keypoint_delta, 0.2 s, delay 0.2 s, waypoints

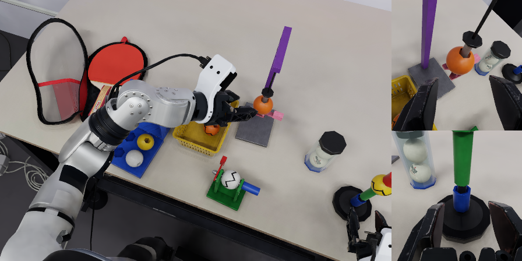R 343 634 151, 17 24 96, 98 1 -18, 44. L 92 497 325, 81 48 35, 52 -30 -80, 50. Camera 687, 0 88 48, 100 0 0

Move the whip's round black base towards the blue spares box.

R503510530502506497494505499 L500500500502499496498501503
